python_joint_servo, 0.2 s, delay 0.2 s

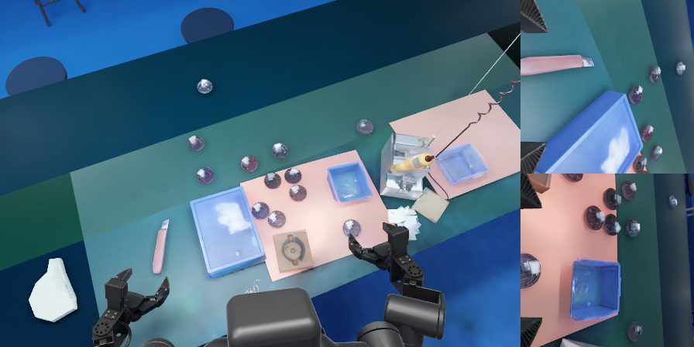R joints 25 -11 -31 -155 -3 72 43, 373 -323 154, 78 24 -58, 28 -96 -3, 108. L joints 55 7 45 -160 24 49 -36, 264 324 148, 77 -24 -58, -27 -96 5, 108. Camera 54 17 1239, 43 -2 -90, -4 -100 0
right.servo_j([0.434, -0.198, -0.538, -2.704, -0.052, 1.252, 0.749])
right.gripper.move(0.108)
left.servo_j([0.960, 0.128, 0.790, -2.788, 0.418, 0.854, -0.621])
left.gripper.move(0.108)

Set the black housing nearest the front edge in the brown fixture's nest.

right.servo_j([0.390, -0.387, -0.480, -2.664, -0.048, 1.343, 0.784])
right.gripper.move(0.088)
